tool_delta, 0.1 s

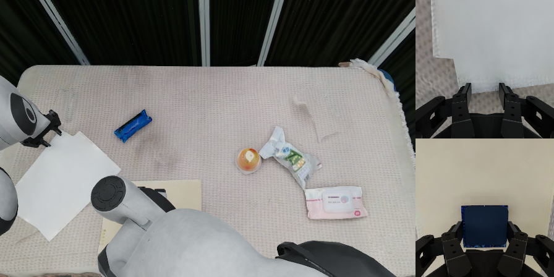R -187 842 101, 0 100 -1, 2 -1 -100, 59. L -528 852 357, -1 100 -1, -57 -1 -82, 40. Camera 870, 0 92 38, 100 0 0

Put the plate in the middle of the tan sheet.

R502500495500500500485 L500500511500500500499
